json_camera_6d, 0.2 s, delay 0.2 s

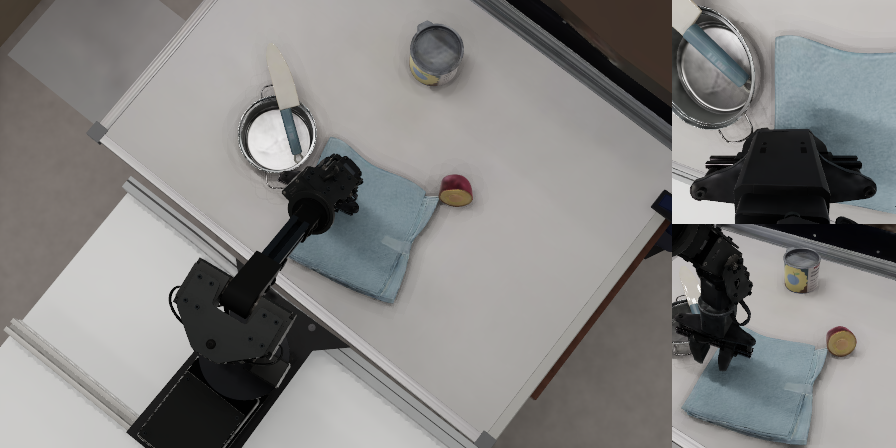R -30 -31 1378, -20 9 98, 90 42 14, 25. Camera 1387, 0 -16 -99
{"arm": {"position": [-0.030, -0.031, 1.378], "rotation": [0.398, -0.902, 0.164, 0.896, 0.421, 0.142], "gripper": 0.025}}

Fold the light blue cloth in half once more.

{"arm": {"position": [-0.033, -0.034, 1.387], "rotation": [0.396, -0.904, 0.161, 0.897, 0.418, 0.145], "gripper": 0.025}}
